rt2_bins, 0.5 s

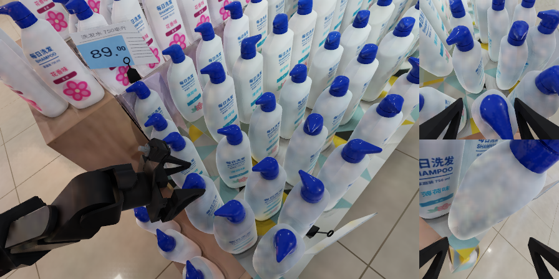R 444 -229 135, 80 0 -60, 29 -87 39, 99. L 540 -23 231, 67 -45 -59, -57 -82 -1, 64. Camera 440 -205 597, 43 42 -80, 46 -86 -21

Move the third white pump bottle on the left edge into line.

0 128 128 128 128 128 128 2 128 127 126 128 129 128 238
